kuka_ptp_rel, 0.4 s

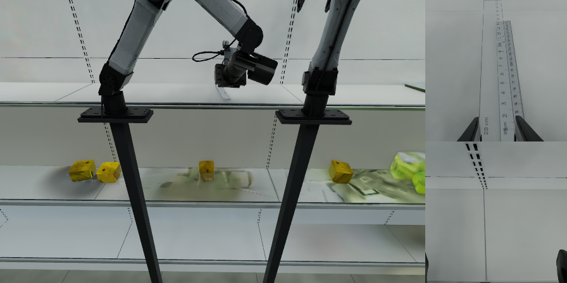R joints -12 76 99 -85 -6 -11, 272 -350 305, 47 1 -88, 2 -100 0, 98. L joints -90 125 87 -71 -55 -107, 141 -36 66, 82 19 -53, 17 -98 -9, 27. Camera -614 -1 255, 87 1 -50, 1 -100 0

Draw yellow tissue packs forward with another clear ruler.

R: PTP_REL {A1 11.93, A2 -6.05, A3 -9.88, A4 5.81, A5 6.12, A6 10.19}
R: GRIP(84.5)
L: PTP_REL {A1 7.60, A2 -17.66, A3 -4.22, A4 -10.98, A5 9.85, A6 -4.39}
L: GRIP(15.4)
